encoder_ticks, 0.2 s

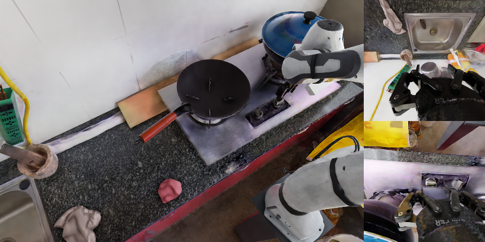R joints -7 -16 -31 -154 -13 140 -34, 322 -688 166, 0 0 -100, -8 100 0, 67. L joints 0 -63 11 -159 7 125 3, 349 511 412, 48 0 -88, 0 100 0, 88. Camera 51 -23 971, 42 -26 -87, -53 -85 0
1970,1869,1695,293,1904,3645,1659,67,2051,1328,2172,234,2125,3476,2080,88

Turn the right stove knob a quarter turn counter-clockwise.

1941,1769,1719,300,1866,3539,1678,67,2051,1328,2172,234,2125,3476,2080,88
